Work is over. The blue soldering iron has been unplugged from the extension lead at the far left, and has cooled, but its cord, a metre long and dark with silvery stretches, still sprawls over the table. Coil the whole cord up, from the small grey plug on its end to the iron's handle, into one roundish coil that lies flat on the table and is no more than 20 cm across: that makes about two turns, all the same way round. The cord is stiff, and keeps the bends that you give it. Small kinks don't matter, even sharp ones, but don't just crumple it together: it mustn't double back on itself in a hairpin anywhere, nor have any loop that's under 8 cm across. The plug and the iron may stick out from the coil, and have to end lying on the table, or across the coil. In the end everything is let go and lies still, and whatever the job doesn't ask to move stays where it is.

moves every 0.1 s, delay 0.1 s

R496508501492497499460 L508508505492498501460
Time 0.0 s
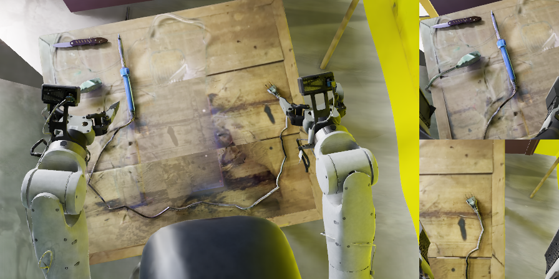C581 R556768321483559579598500521121e575762202 L436758314507554584600500492121e435758193

R492515503485495497460 L515516510484496502460
R491515506484494496460 L521517514482497501460
R491515506483493496460 L519519513482496501461
R494517505483493495460e515491540 L516522511482496501473
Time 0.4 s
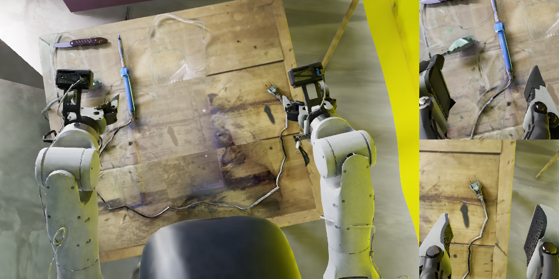C581 R553776321481577561596501529062e579761213 L441767317500574567600501499063e434757206

R495517506484494495474e535483540 L516524510482496500488
R498518504483494493490 L512525509482496500500
R502519503483493492500 L508527506479497501500e388436565
R508519503484493490500 L490534503476495506500e424434563
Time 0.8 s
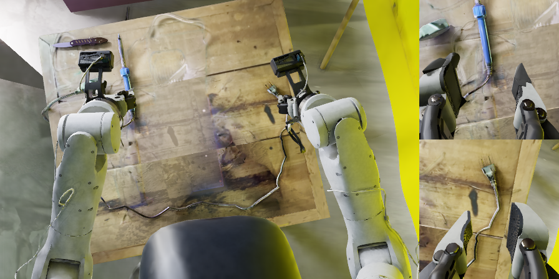C581 R548783321481591538593503538036e591752230 L451776320504589546600493504051e422749223

R506519504484494490500e530454547 L485533506479494507500e476452549
R506510504491496493500e519466531 L497515506490498503500
R508507505493497493500 L500512505491498501500
R503511502490497494500 L503517502488497499500
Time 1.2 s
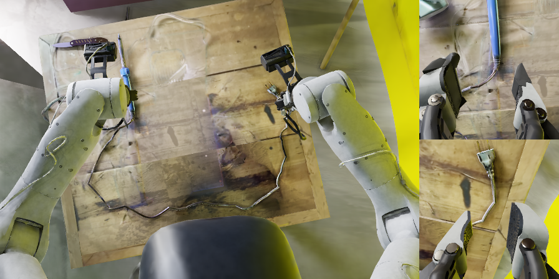C581 R550789322490597521590500543036e600738245 L448786321498597525599499510051e409733238

R499512502490496495500 L503517502488497500500
R501505503495498497500 L501509502494499500500
R501504502495498497500e500485514 L501507502495499500500
R500506500494498497500e498484515 L501509501494498499500e504488512
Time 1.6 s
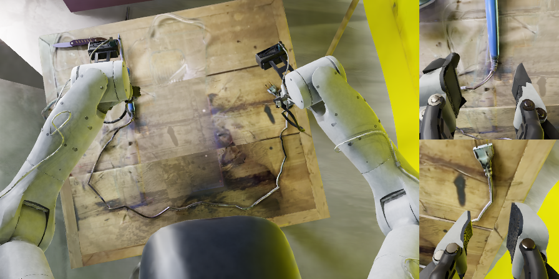C581 R549793321494599509588501547036e598733252 L448792322499599513599499513051e412729244

R502505503496498497500 L502508501494498500500e503486513
R501504502497499498500 L498506502496499501500
R499504500496499498500 L500506502496499500500
R499504500495498498500e496486512 L501507501495499499500
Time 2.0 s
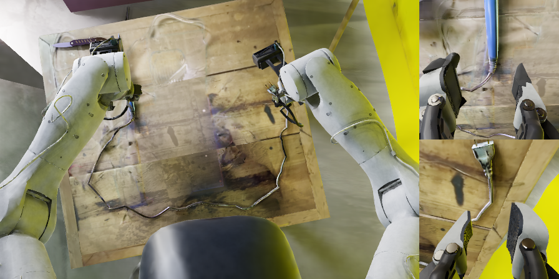C581 R549796322497600504587501549036e596729256 L449795322500600505599500515051e414726248

R500504501496498498500e496485513 L502507501495499499500e506488511
R502502503498499497500 L501505501497499500500e502486510
L497501502
L497500501
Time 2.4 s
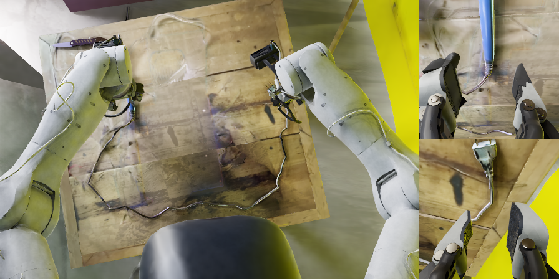C581 R549797322500600500586500550036e595725259 L450797322501600501599499516051e415723251

hold
hold
R501509499 L500509501
R502517499500499500500 L500516502500498500500
R501519498 L502518499
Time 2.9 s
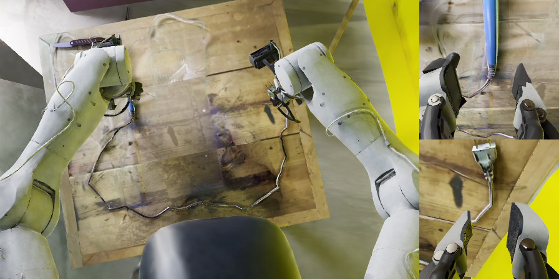C581 R549799322500600500586500551036e594725259 L449800323500600501598500517051e416723251

R501516498500499500500e501495503 L503514499
R500513499e502491504 L503511500e503496504
R504509501 L503509500499499500500e502494505
R503504501 L498504501
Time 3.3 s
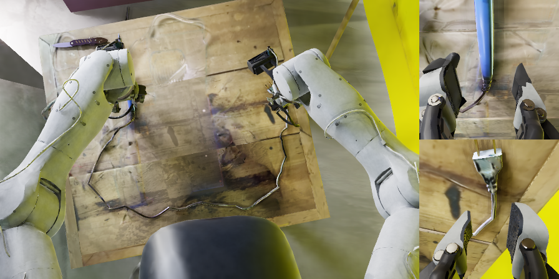C581 R550805322500600500585500552036e594725260 L450805323501600500598499519051e418724252

R500504500 L500503501
R499506500 L501505500
R499508499e499493504 L501507500
R499509499e499492505 L501509499
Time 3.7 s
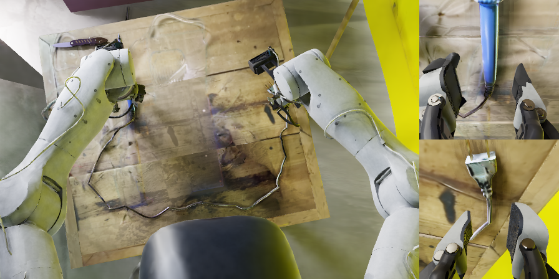C581 R549808321499600500585501552036e594724260 L449807323500600500598500519051e419723253

R503504501 L502506499
R502501501 L502503499e498496502
Le497495502
L497499501
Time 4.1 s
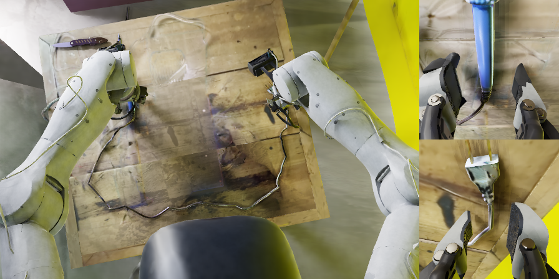C581 R550808321500600500585500552036e594723261 L450808323500600500598500518051e420723253

L498499500
hold
hold
hold
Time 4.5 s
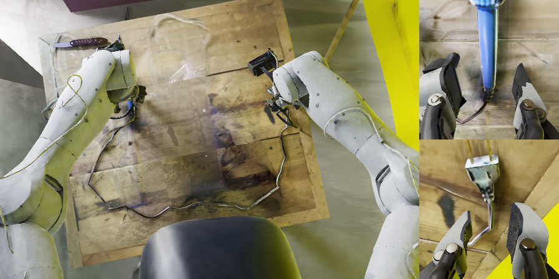C581 R550808322500600500585500552036e594723261 L450808323500600500598500519051e419723253

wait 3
R500500500500499500463 L500500500500500500460
R500500500500499500464 L500500500500500500460
R500500500500500500477 L500500500500500500462
L500500500500500500481
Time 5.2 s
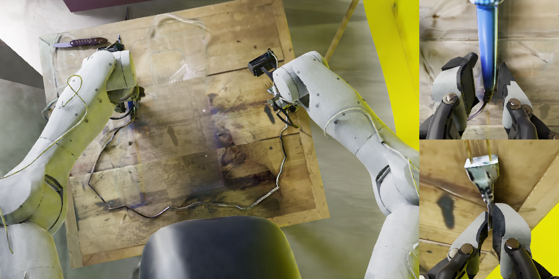C581 R550808322500600500585500552004e594723261 L450808323500600500598500519013e419723253

L500500500500500500488
L500500500500500500488
L500500500500500500488
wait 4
R495498504500491500497
R490497508500483500497
R486495511500480500497
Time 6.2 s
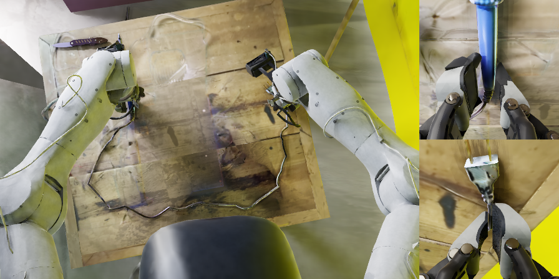C581 R548808323499600500578501562004e592722262 L450808323500600500598500519013e419723253

R485495511500480499497
R484495511500481499497
R483495510500481500497
R483497510501480500497e483489512
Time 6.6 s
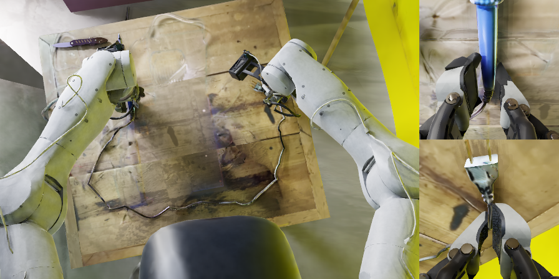C581 R541806327499600499557501582004e585720266 L450808323500600500598500519013e419722253

R482498509501480499497e481489511 Le497494502
R483498507500480499497 Le497493503
R481499507500480500497
R481500505501481499497
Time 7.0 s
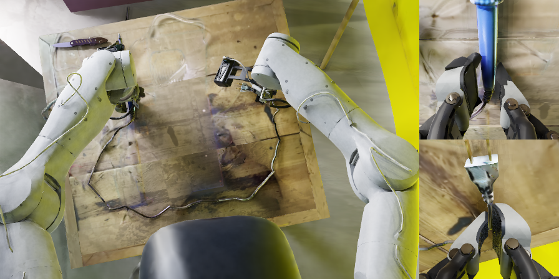C581 R534806329499600499530501595004e578717269 L450808323500600500598500519013e419721254

R480499504501481499497
R481499501500480500497
R482499500500480500497
R483500498500480499497
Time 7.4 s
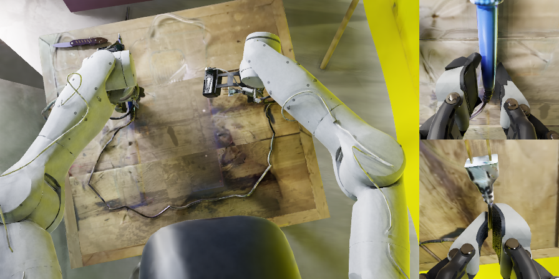C581 R525805329500600499497501600004e572716270 L450808323500600500598500519013e419721254

R483500496501480499497
R484500493501480500497
R484499490500480500497
R484499488500480500497e497489504 Le497494502
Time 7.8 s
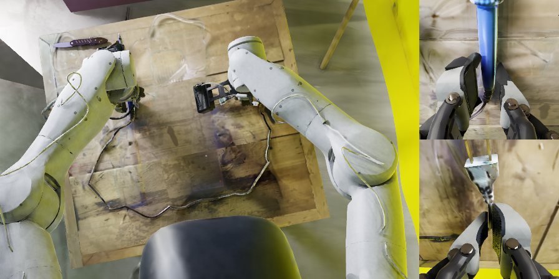C581 R520805327500600500472500596004e569715271 L450808323500600500598500519013e419721254

R484499487500480500497e496481507 Le497494502
R489499487501479498497
R489499486501479498497
R488499484500479499497
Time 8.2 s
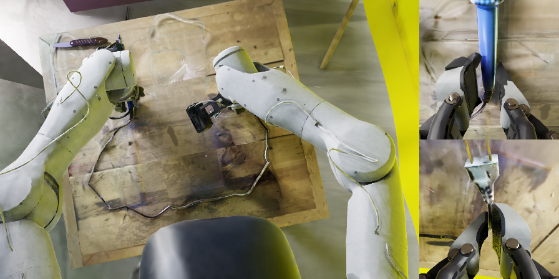C581 R513806320499600499446500584004e568709273 L450808323500600500598500519013e419720255

R489498484501479499497
R489498484501479499497
R487499481500479499497e490483503
R486499482500480499497e487483503
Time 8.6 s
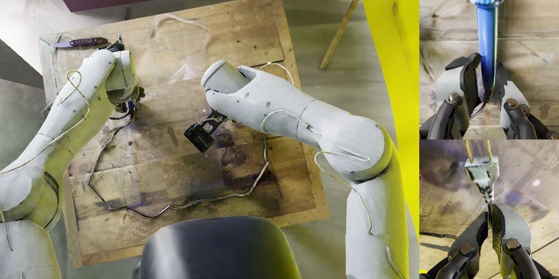C581 R508805312499600499422500562003e565701275 L450808323500600500598500519013e418719255

R486499482500480499497
R485500483501479499497 L500496500501502500490
R484500482500479500497 L500492500501505500490
R482500482500480500497e477481500 L500490500500507500490e493489503
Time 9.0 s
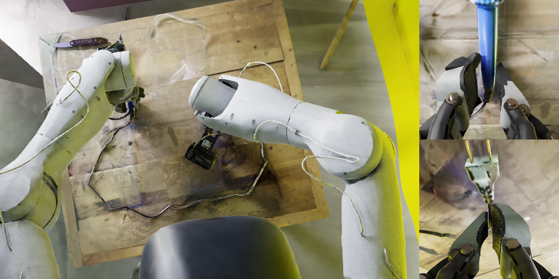C581 R501805305499600499407499537003e559696275 L450806322500600500599499514013e417718255

R482499484500480499497e472478499 L500490500500508500490e494488504
R484498487501478498497 L498493500501509500490
R482499487501479499497 L500497499500509500490
R481500486501480499497 L500500498500510500490
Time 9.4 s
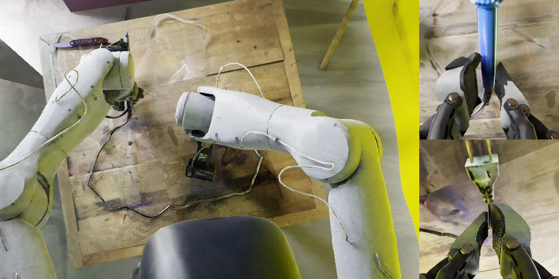C581 R495805299500600500401500512003e551691274 L450804322501600500600499503013e415715255

R480500485501479500497e472488494 L500499499500511500490
R480499485500479500497e473488494 L500499499500511501490
R483498487501479498497 L500499499500511501490
R481498487501480499497 L500500498500512500490
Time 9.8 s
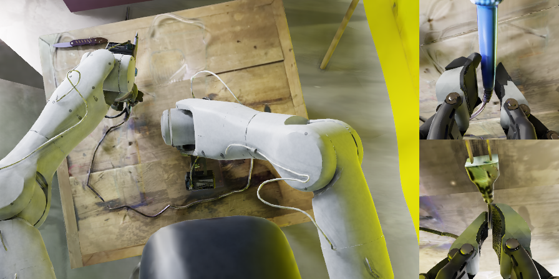C581 R487805293500600499402500482003e542687272 L450804322500600500599500487013e415715255

R481497486501480500497 L500500498500512500490
R482497485501480500497 L499499499500512500490
R483498482500479499497e491502497 L500499499500513500490
R484498480500479499497e494505498 L499499498500513501490
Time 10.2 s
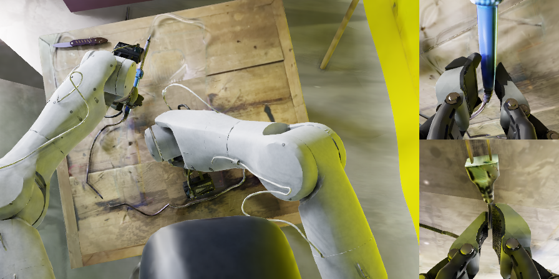C581 R480803287501600501412501453003e535685269 L450804321501600500595499469013e414713256

R483499477499481500497 L499500498500512501490e498492503
R485500474499480500497 L500499498500513500490e498491503
R487500474500479500497 L499499499500513500490
R491500474501480500497e498504500 L499499499500512500490
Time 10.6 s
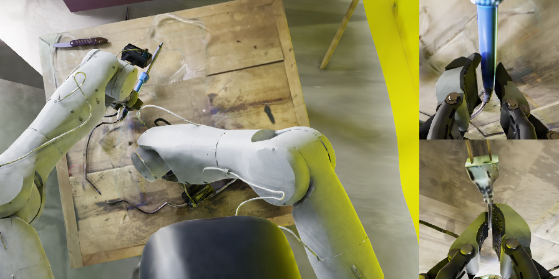C581 R474803277499600500428499430003e532686268 L450804320501600500587499451013e414711256

R492500472501480499497e502507501 L499499499501513501490
R493501467498481500497 L500499499501513500490
R495501468498480500497 L500500499500512500490
R500500472500479500497 L499500499500511500490
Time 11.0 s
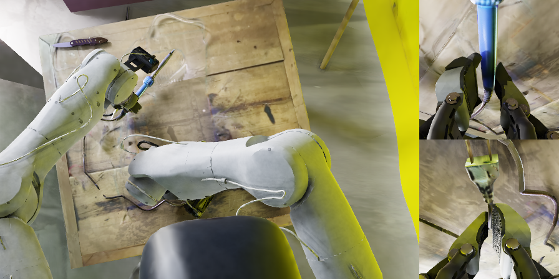C581 R472803265500600500451500413003e531686267 L450804319501600500577499436013e413710256

R503500474501479500497e504503502 L500499499500511500490
R507500477500480499497e509507505 L500499499500511500490
R508501475498481500497 L500499499501511501490
R513502481499480500497 L499500499501510501490
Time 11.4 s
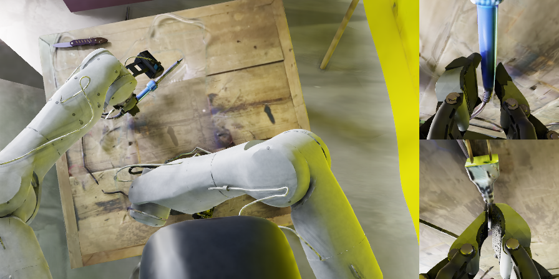C581 R475803254500600500483500401003e532685268 L450804318501600500564500423013e413710257

R518504487500480500497 L500500499500510500490
R523505495501480500497e513499506 L500499500500509500490
R525504499500482499497e515498506 L500499500500507500490
R518503498499490499497 L500499500500504500490
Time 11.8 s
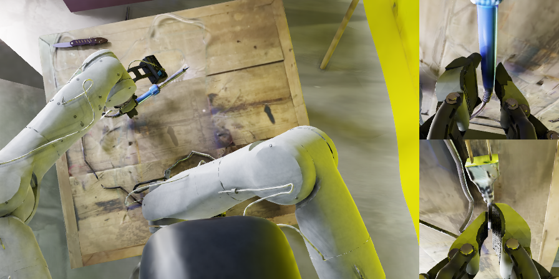C581 R482805252500600500508500400003e534684268 L450804318501600500556499417013e412709257

R514502502500493500497 L500500500500503500490
R513502504500493500497
R514502506500494500497 L500500500500502500490
R511501504500495500497
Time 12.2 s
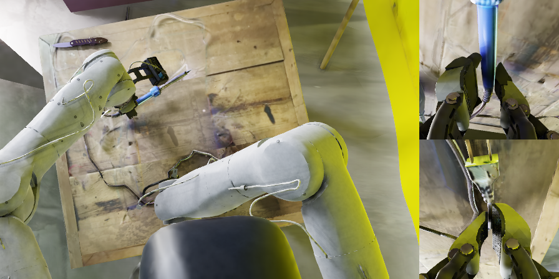C581 R487805254499600500518500402003e537682269 L450804318501600499553499415013e412709257

R509501504500496500497e497490497
R507501503500496500497e494490496 L500499501501502500490
R509501504501496499497
R508501502501496499497
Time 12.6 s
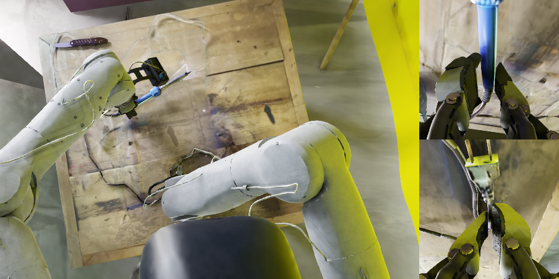C581 R490806255500600500523500403003e537679269 L450804318501600500552500414013e412709257

R507501502500497500497
R504501501
R502500501e497497498
Re496497498
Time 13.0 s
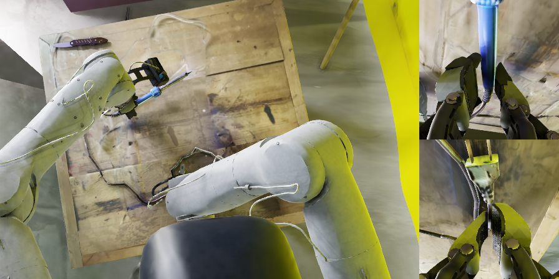C581 R492806256499600500526500403003e537678269 L450804318501600500551500414013e412709257

hold
hold
hold
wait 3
R500500500500500500522
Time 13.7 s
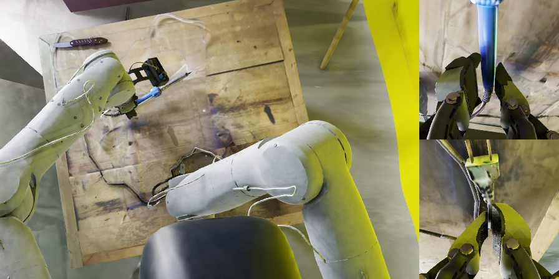C581 R492806256500600500526500403006e536678268 L450804318501600500551500414013e412709257

R500500500500500500522
R500500500500500500516
hold
hold
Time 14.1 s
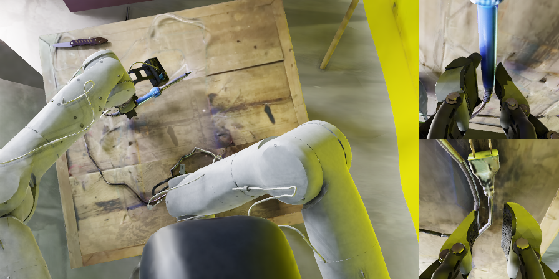C581 R492806256500600500526500403024e537676268 L450804318501600500551500414013e412709257

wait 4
R509479501
R518458502
R525461507
R529474509
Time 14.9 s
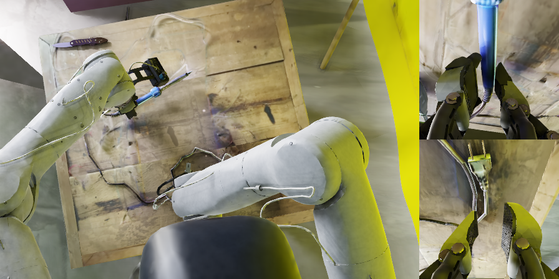C581 R500794256500600499526499404024e543666267 L450804318501600500551500414013e412709257

R532481507e516468490
R522487506e504475489
R525491507502503499500
R530493506501506500500
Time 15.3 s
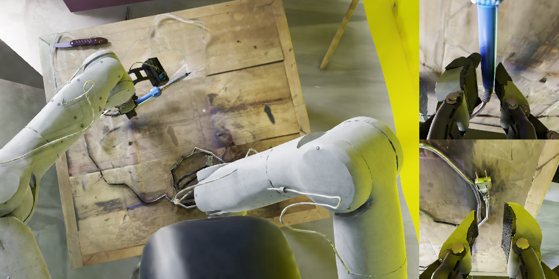C581 R508789258499600500525500403024e549658265 L450804318501600500551500414013e412709257

R536492506500508500500
R524494505500505500500e502483490
R524496505501507500500e497483489
R533497507501510499500
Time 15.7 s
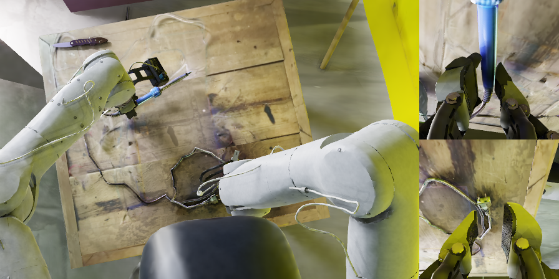C581 R521787261499600500514500401024e555652262 L450804318501600500551500414013e412709257

R539497507500512499500
R525497505500509500500e506491494
R524496504501509500500e503489492
R531494506501510499500
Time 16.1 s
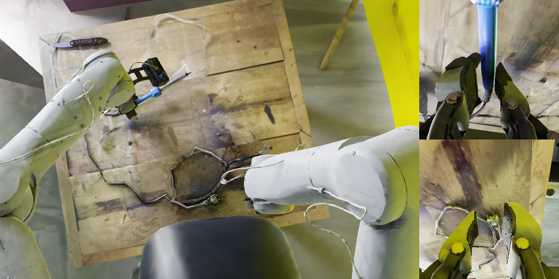C581 R531786263499600500501500400024e559648260 L450804318501600500551500414013e412709257

R537494506500512499500
R524496505500509500500
R524494504500509500500e505490492
R529491505500510500500e506487488
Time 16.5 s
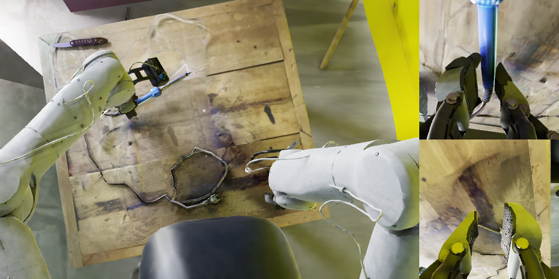C581 R544784265500600499485499401024e564644257 L450804318501600500551500414013e412709257

R537489507501512499500
R524493505501509500500
R523492504500508500500
R528489504500510500500e507489487
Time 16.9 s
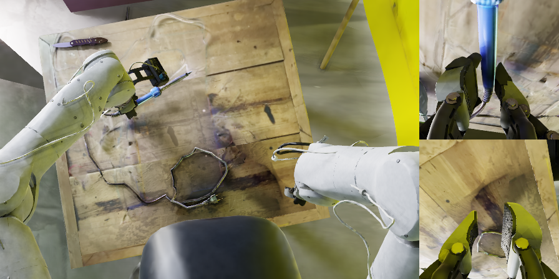C581 R554781267500600499474499404024e568640254 L450804318501600500551500414013e412709257

R534486506501513500500e507487485
R524490505501508500500
R523490505501508500500
R528487505500511500500
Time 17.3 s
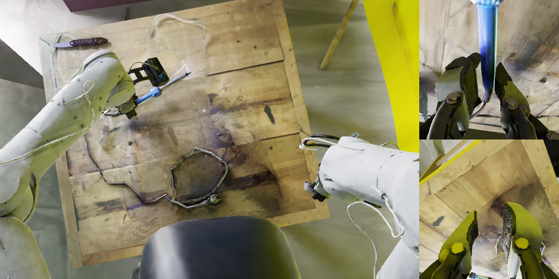C581 R564776269500600500461500408024e571636249 L450804318501600500551500414013e412709257

R534484506500513500500
R523489507501509499500e501493491
R523489507501509499500e498493491
R529485506501510500500
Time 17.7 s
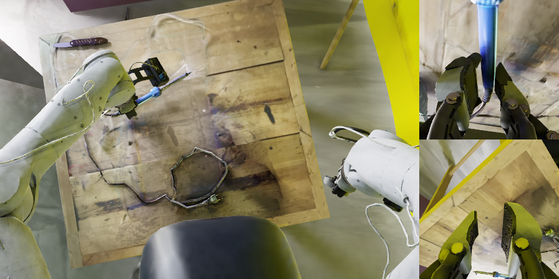C581 R575771270500600499447499415024e575633244 L450804318501600500551500414013e412709257

R535482508501512499500
R523488506501508499500
R529483508501511499500
R542474507500517500500
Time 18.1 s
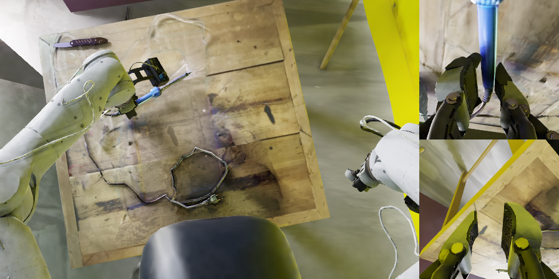C581 R586765272500600499435499424024e577631239 L450804318501600500551500414013e412709257

R552468511502520499500
R551468511502520499500e502494488
R531481507501511499500e498497496
R513493504501503498500
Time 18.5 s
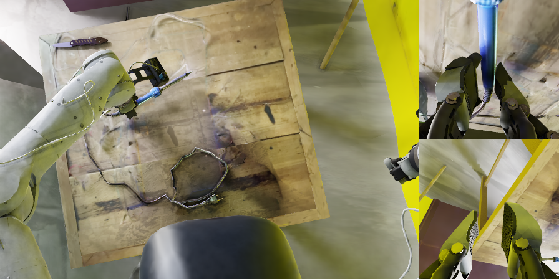C581 R603754277500600500419500442024e579629235 L450804318501600500551500414013e412709257

hold
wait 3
L506499492500508500490
L513498485500515500490
L518498483500518500490
